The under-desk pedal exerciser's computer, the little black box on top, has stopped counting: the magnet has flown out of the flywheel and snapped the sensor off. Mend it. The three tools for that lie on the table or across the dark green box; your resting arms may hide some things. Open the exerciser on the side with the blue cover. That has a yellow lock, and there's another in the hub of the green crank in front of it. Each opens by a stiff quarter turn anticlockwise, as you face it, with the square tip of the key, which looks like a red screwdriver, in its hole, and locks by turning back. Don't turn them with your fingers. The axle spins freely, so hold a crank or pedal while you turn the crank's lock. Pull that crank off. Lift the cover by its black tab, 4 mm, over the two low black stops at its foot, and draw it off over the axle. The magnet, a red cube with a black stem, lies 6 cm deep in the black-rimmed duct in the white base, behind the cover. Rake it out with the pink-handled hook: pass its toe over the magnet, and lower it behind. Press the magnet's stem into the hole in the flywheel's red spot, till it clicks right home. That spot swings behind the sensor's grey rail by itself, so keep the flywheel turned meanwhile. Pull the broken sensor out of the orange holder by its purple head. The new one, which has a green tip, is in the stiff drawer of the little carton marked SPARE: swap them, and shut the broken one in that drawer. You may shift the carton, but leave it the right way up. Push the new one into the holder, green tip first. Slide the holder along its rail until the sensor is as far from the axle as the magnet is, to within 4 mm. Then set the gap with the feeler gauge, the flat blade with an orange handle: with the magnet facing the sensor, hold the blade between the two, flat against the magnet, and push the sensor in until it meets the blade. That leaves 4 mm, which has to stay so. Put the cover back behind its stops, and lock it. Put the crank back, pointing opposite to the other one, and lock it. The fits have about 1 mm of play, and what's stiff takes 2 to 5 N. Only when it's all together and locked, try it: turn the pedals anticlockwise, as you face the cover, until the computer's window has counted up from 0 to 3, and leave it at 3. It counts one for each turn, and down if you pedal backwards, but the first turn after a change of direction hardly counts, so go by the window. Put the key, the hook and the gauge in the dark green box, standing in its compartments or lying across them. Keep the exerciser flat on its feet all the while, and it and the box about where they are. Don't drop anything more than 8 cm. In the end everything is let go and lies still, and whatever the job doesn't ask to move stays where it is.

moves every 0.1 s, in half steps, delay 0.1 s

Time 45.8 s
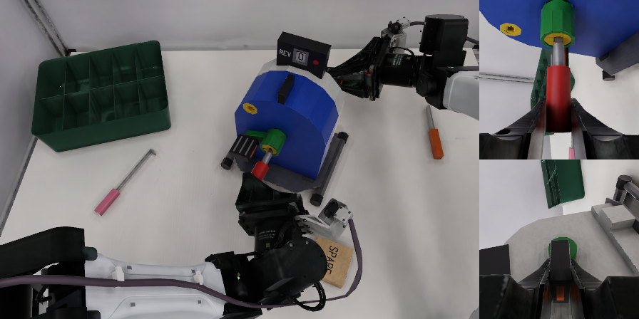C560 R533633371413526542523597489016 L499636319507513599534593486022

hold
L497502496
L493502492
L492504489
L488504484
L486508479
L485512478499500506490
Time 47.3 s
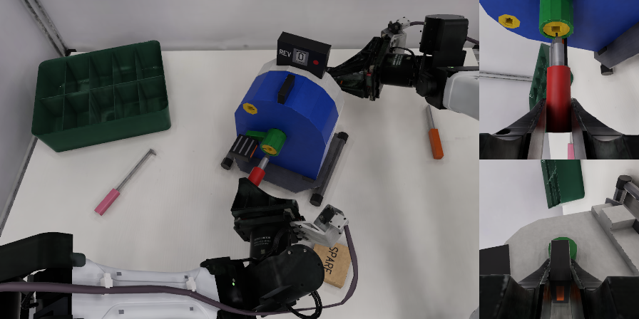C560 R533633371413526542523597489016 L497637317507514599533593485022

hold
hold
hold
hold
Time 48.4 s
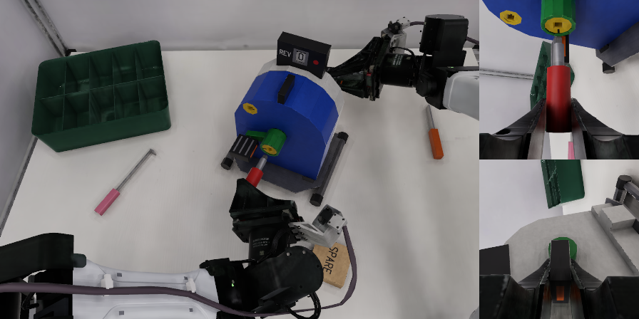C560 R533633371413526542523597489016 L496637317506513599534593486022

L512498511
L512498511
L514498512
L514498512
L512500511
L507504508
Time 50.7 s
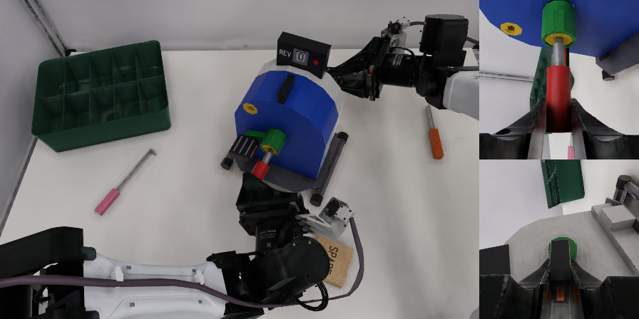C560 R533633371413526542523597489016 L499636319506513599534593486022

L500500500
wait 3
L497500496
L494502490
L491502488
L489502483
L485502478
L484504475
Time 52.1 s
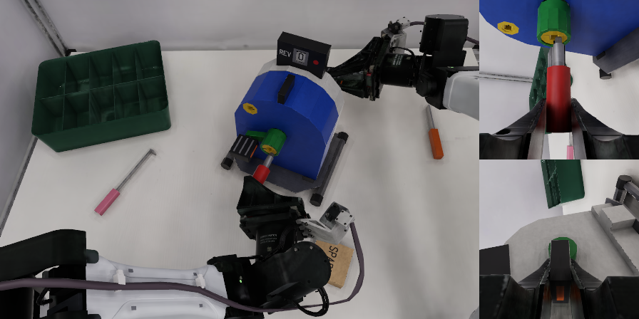C560 R533633371413526542523597489016 L499637318507513599534593485022

L480496487
L482496488
L483496489
L488496493
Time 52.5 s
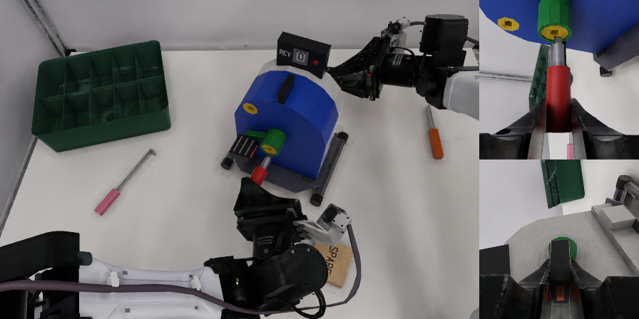C560 R533633371413526542523597489016 L498637317507513599534593485022

L492500498
L496502500
hold
hold
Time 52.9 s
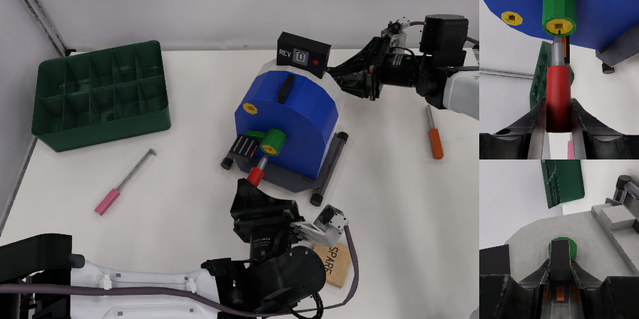C560 R533633371413526542523597489016 L496636317506513599535593486022

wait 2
L503502504
L504502505
L507502508
L510500510498500499490
L510500510
L510500510
L512500511
L512498511
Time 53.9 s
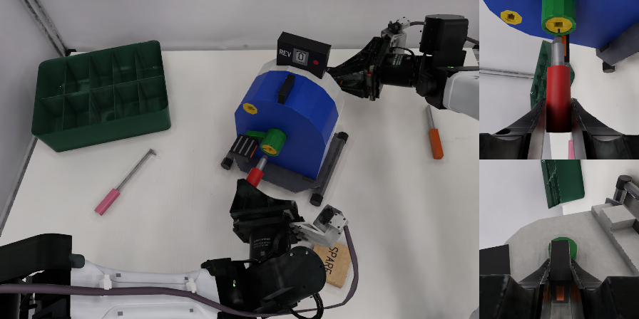C560 R533633371413526542523597489016 L496636317505513599534593486022

L512500511
L510504508
L509508505
L507506504
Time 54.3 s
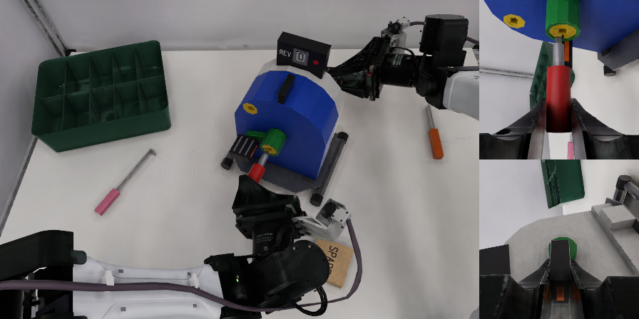C560 R533633371413526542523597489016 L497636318505513599535593486022

L505502503
L503500504
L504498502
L504498502
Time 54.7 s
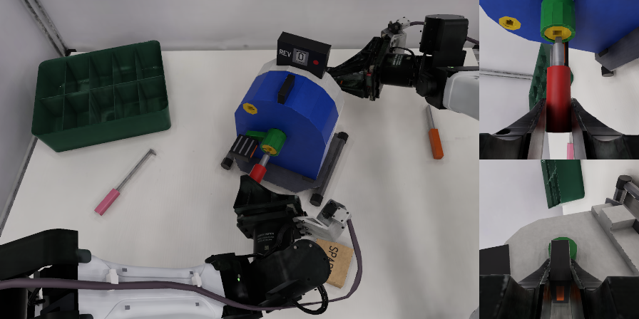C560 R533633371413526542523597489016 L498637318505514599535593485022

L505498503
L505498503
L503498504499502497490
L503498504
L503496504
L503496504
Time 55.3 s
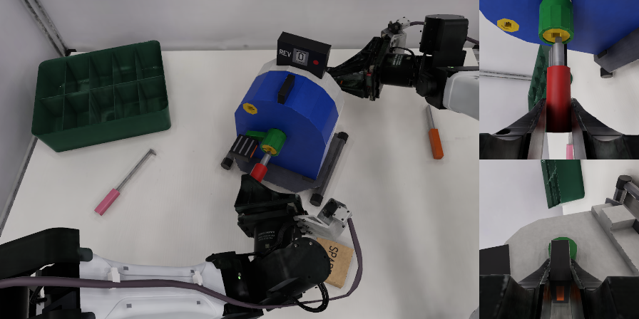C560 R533633371413526542523597489016 L498637319506514599535592484022

L504496502
L504496502
L504494502
L503496504
L503496506
L504496509
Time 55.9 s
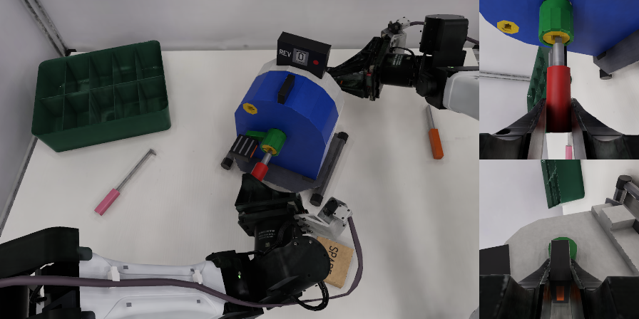C560 R533633371413526542523597489016 L498637319506514599536592484022

L506498510
L508500511
L509500509
L510500510
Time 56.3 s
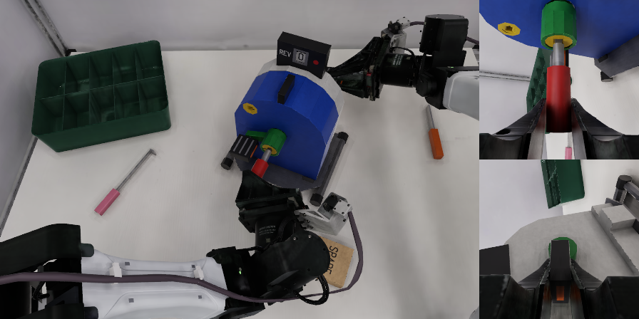C560 R533633371413526542523597489016 L499636321505514599537592485022

L508500507
L507500504
L505500503
L505500503
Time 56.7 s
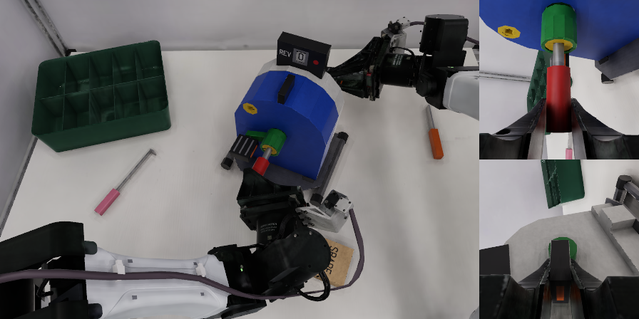C560 R533633371413526542523597489016 L499636322505514599536592485022

L505500503
L505500503
L505500503
L505500503
L505500503495502488490
L505500503491504479490
L504502502484504466490
L499500502478504456490
L501500503475504450490
L501500503472504446490
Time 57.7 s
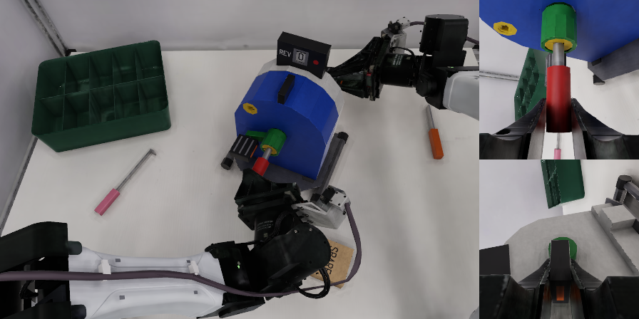C560 R533633371413526542523597489016 L499637322509520598549585479022

L504502502471504445490
L504502502472502443490
L504502502470502442490
L504502500470502442490
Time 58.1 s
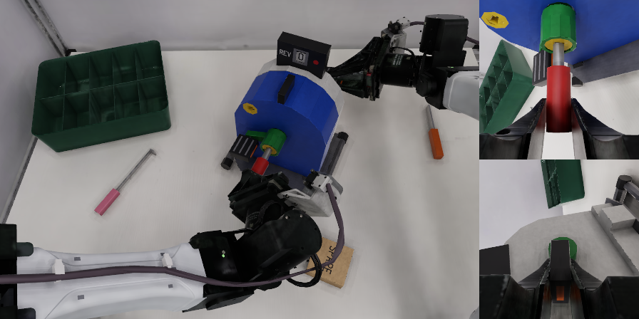C560 R533633371413526542523597489016 L499637322515529595566568469022

L504502500470502442490
L504502500472502443490
L504504500473502442490
L504504500473500442490
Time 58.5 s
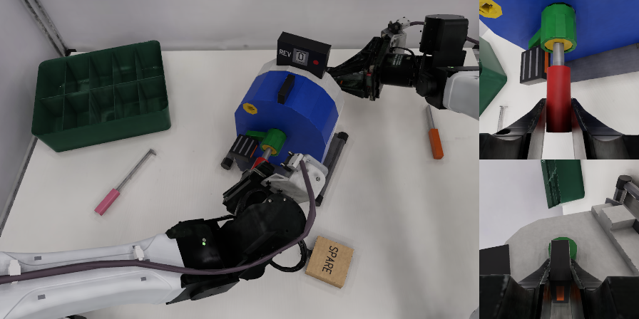C560 R533633371413526542523597489016 L499637322522536591578550461022

L504504500472500439490
L504504500473500442490
L504504500473500442490
L504504500473500442490
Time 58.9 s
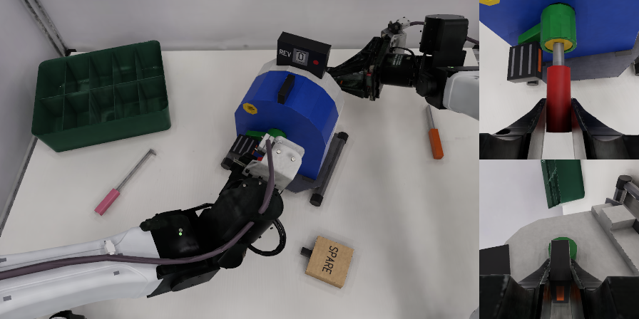C560 R533633371413526542523597489016 L499636322533541585587521456022

L504506500473500442490
L504506500474500440490
L504506500474500443490
L504506500474500443490
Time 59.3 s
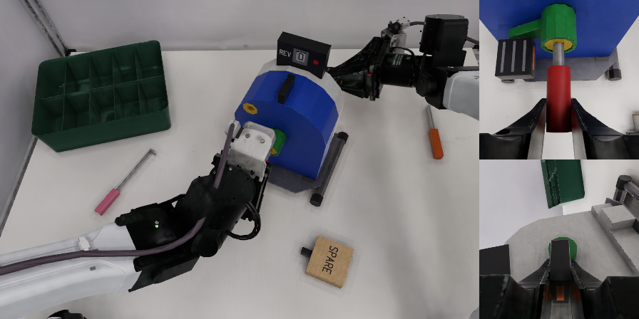C560 R533633371413526542523597489016 L499636322544542580589493455022

L504504500473500444490
L503504499473500444490
L504504500473500444490
L505506498473500444490
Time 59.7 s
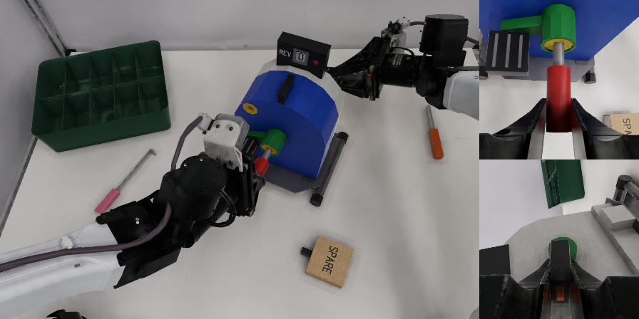C560 R533633371413526542523597489016 L499636321554540574584466457022

L504504500476500448490
L503504499478500454490
L503504499484498466490
L503504499489498478490
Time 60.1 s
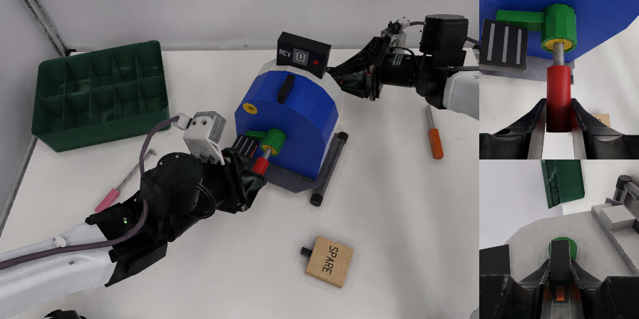C560 R533633371413526542523597489016 L499636321562535570574445462022

L503504499493498487490
L503506499496498491490
L502506501504498502490
L499506502508496514490
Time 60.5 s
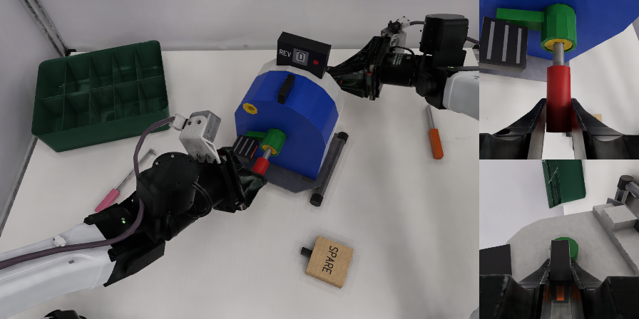C560 R533633371413525542523597489016 L499636321562535570574443463022

L500506500514496521490
L498506499516496529490
L489506487514496528490
L481506472510498524490
L471508445511498526490
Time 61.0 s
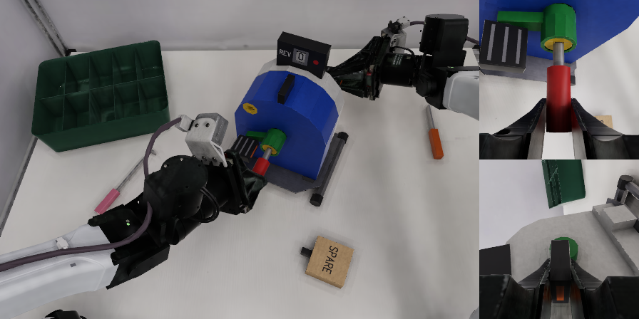C560 R533633371413526542523597489016 L499637321558537573579453461022

L464510421511498529490
L463514425510498528490
L437526440512496536490
L413536459513494543490
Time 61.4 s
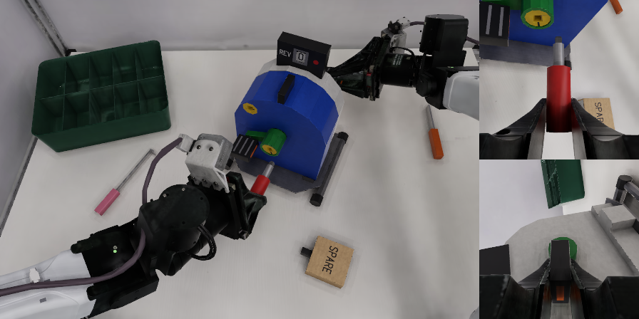C560 R533633371413526542523597489016 L498633309558536573581461456022

L405540469513494543490
L403536490510500540490
L404536513507504538490
L409542525503504536490
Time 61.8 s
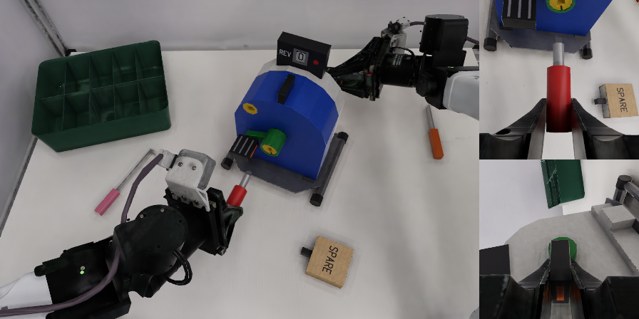C560 R533633371413526542523597489016 L486633308551538578586475456022

L410542523502510533490
L419540510504518530490
L434538500502520526490
L439538508505524523490
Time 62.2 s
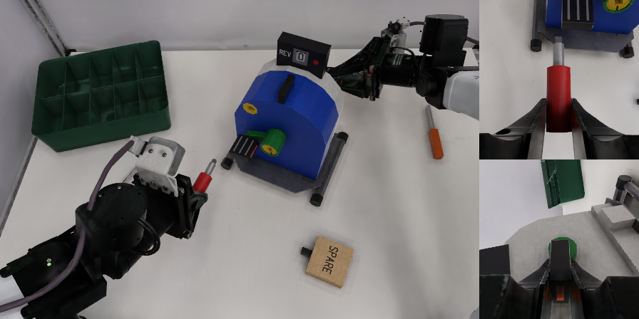C560 R533633371413526542523597489016 L471635315544540581590486458022

L446542516506528522490
L455556537507528520490
L472554551510530515490
L504532539511530508490
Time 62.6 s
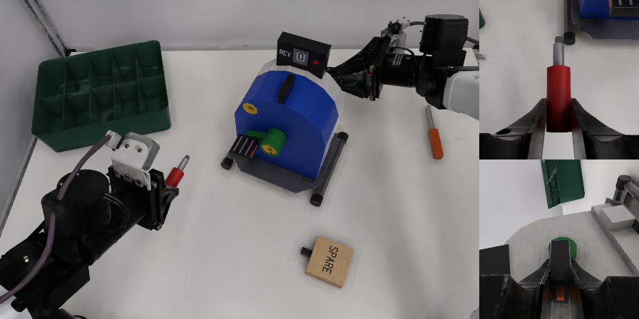C560 R533633371413526542523597489016 L460641322543543579589494455022

L520530543514530503490
L525526546516528500490
L516526559523524496490
L505538562520520497490
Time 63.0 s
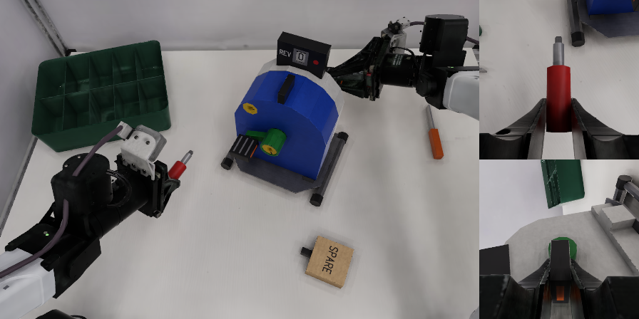C560 R533633371413526542523597489016 L460648330548545575585496448022

L500538555523520496490
L498532549525520496490
L494532540527522497490
L490534531527522497490
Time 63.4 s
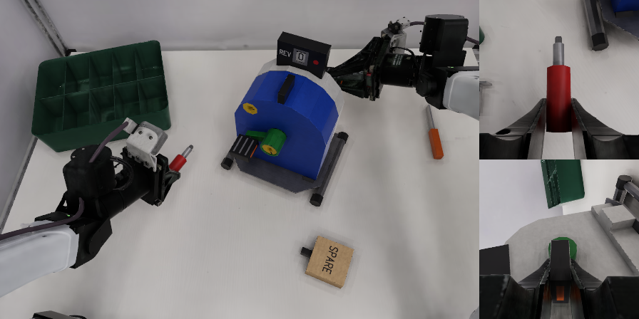C560 R533633371413526542523597489016 L457658338551542575583497445022

L497516519524520497490
L505516503517518498490
L513514493510516499490
L512524486503514499490
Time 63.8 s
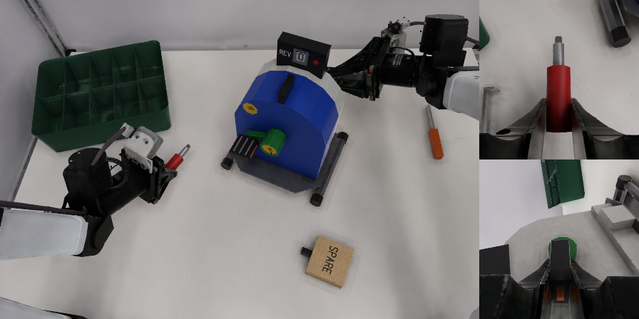C560 R533633371413526542523597489016 L455663342555537575581500441022

L506536481497510501490
L504532480497508501490
L506528481497508501490
L506524481496508500490
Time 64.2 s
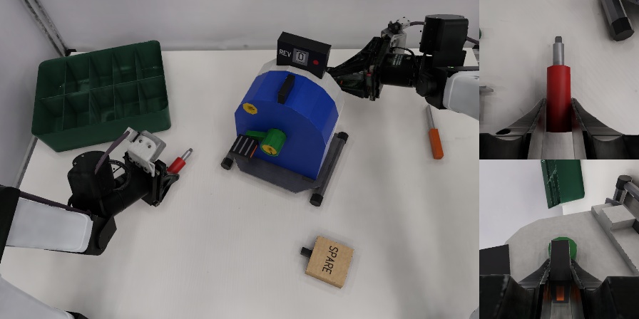C560 R533633371413526542523597489016 L455668341555540573580499440022

L506522481496508500490
L505522478496508500490
L507522479496508500490
L507518479496508500490
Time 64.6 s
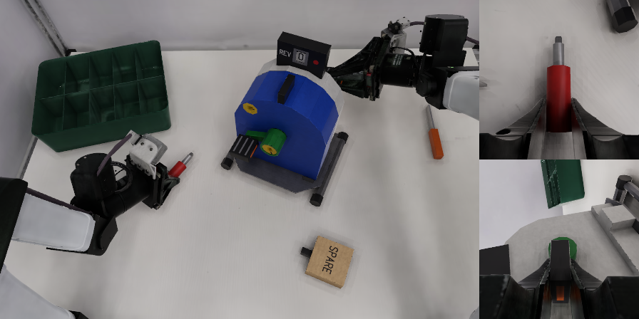C560 R533633371413526542523597489016 L454671340555542572580498440022

L508514481498508499490
L507508483498508499490
L507506483498508499490
L507504483500506500490
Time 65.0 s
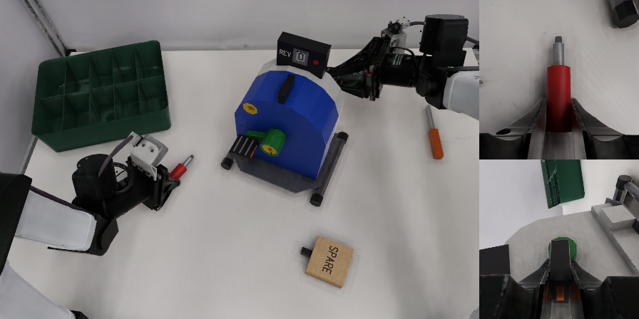C560 R533633371413526542523597489016 L454672340555543571580497440022

L507506483500506500525
L507506483500506500525
L506504485498506499524
L503506490
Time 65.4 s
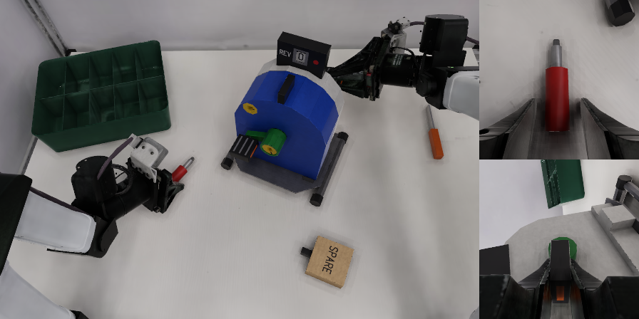C560 R533633371413526542523597489016 L455672339557542570578497438046

L502506492
L500506496
L500506496
L500504496
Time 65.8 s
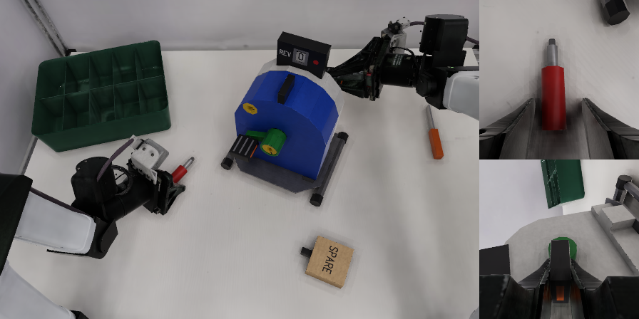C560 R533633371413526542523597489016 L455672339558542570578497437046

L500504496
L500504496
L500504496
L500504496
L499504497
L499504497
L499504497
L499504497
L499504497
L499504497
L499504497
L499504497
L499504497
L499504497
L499504497
L499504497
L499504497
L499504497
L499504497
L499504497
L499504497
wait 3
L501472507510500499500
L500440516520500497500
L466418520529498502494
L434398530537496507494
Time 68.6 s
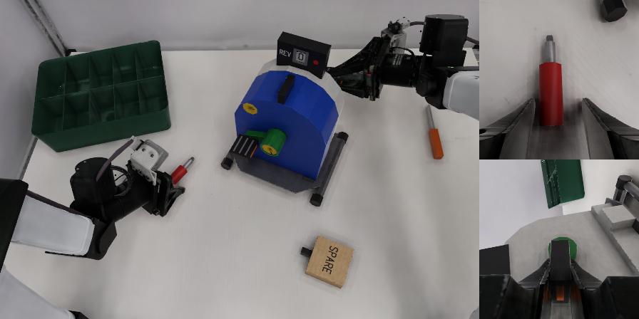C560 R533633371413526542523597489016 L455670337558543569578496437045

L408408530538494509500
L405432519533498514500
L414458503525502516500
L421468491520506518500
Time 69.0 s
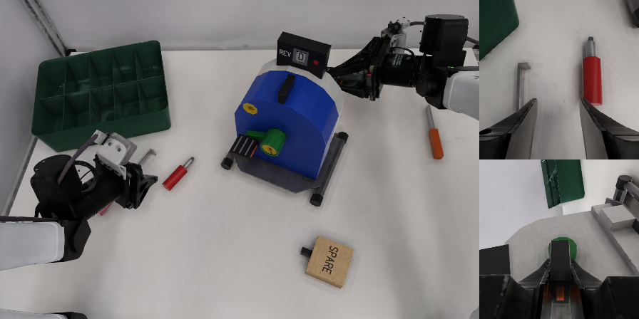C560 R533633371413526542523597489016 L439663338551539577582504444041

L421462486523506517500
L427456487527506517500
L433458484527506517500
L443462483525506516500
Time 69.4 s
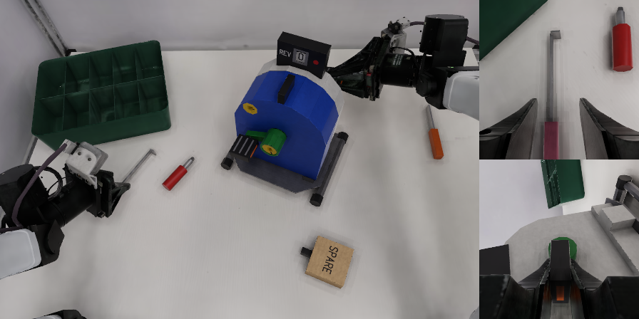C560 R533633371413526542523597489016 L426662334546539580584509447041

L453462486524508515500
L459460491525508513500
L471464498523508512500
L480472503519508511500
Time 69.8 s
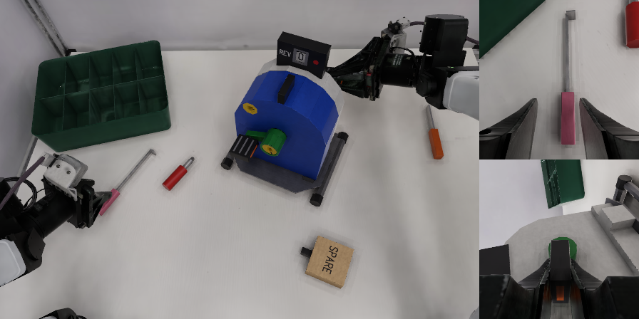C560 R533633371413526542523597489016 L419661329544538581585512448041

L485476506518508510500
L485480506517506507500
L483482507515504506500
L485484507515504506500
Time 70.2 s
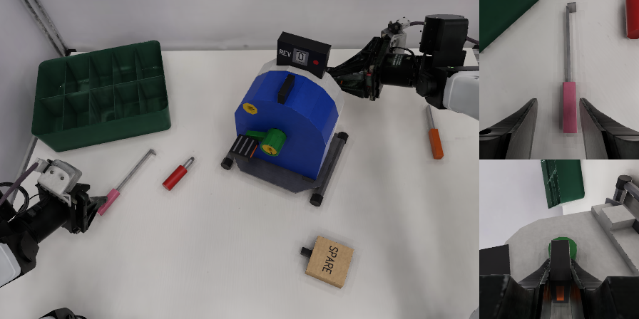C560 R533633371413526542523597489016 L417661328544538581584512448041

L485486506513506505500
L487486507513506505500
L488484509512506507500
L490480515514506508500
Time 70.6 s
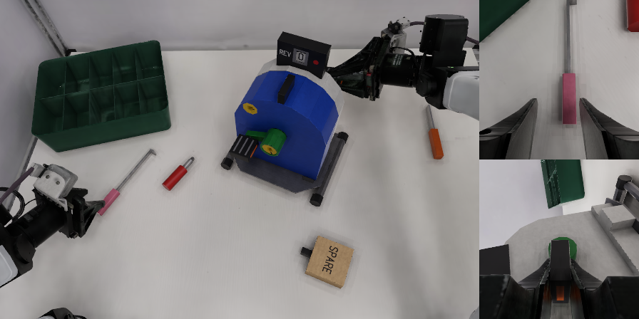C560 R533633371413526542523597489016 L416663326545539580585510448041

L492476519516506509500
L490474522518504510500
L488472521518504510500
L488472521518504510500
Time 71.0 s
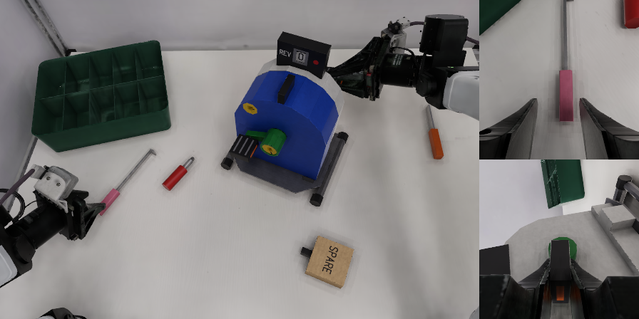C560 R533633371413526542523597489016 L417663325545540580584509447041

L488472521518504510500
L488474521516502509500
L489478519512502507500
L490484515509500505500
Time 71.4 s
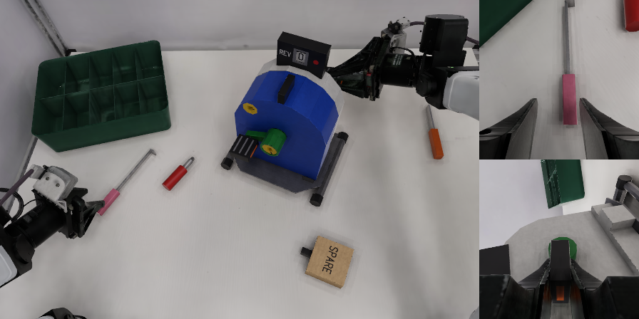C560 R533633371413526542523597489016 L416661327546537581583514446041

L492488511505500503500
L494494506
hold
hold
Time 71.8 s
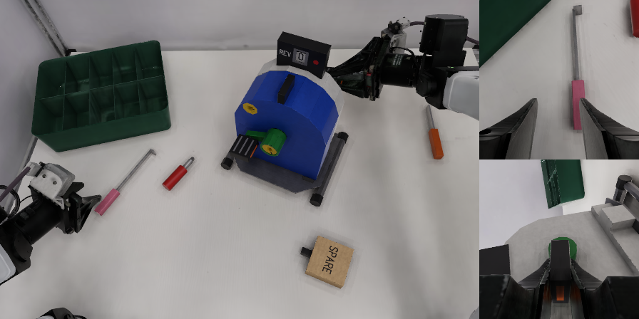C560 R533633371413526542523597489016 L415659328546535582583517447041

L501504498
L501504498
L501504498
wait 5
L502522492491498495500
L505544487483498489500
L508556481478496486500
L509556480478496486500
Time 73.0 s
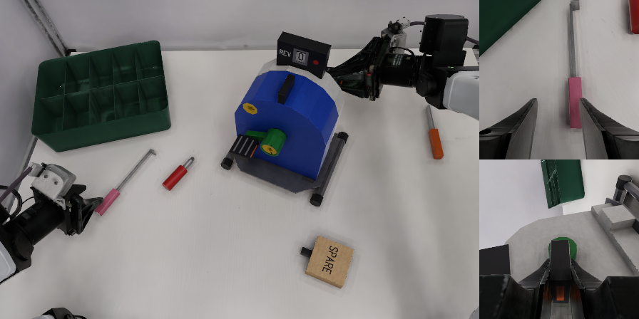C560 R533633371413526542523597489016 L416665327547538579584509446041

L507542483483496489500
L506536485487496491500
L502526488489496494500
L500516491493498496500
